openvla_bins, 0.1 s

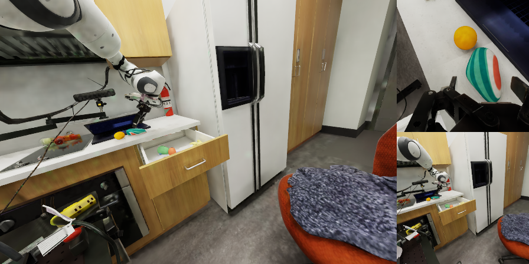R -390 -44 796, -51 80 32, -5 -40 92, 87. Camera 355, -16 -94 -31

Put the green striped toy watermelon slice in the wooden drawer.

125 132 129 128 128 128 254
